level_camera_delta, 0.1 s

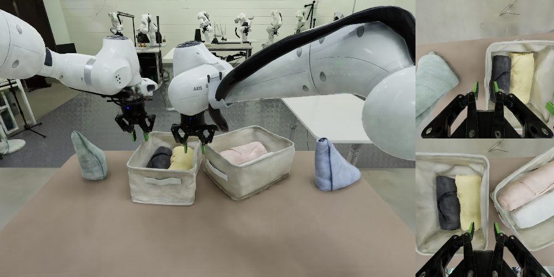R -46 406 669, 1 99 17, 100 0 -5, 54. L -248 401 746, 2 98 18, 100 -1 -5, 40. Camera 556, 0 48 88, 100 0 0

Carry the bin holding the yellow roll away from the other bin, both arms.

R500516500501500500499 L500516501500501500501
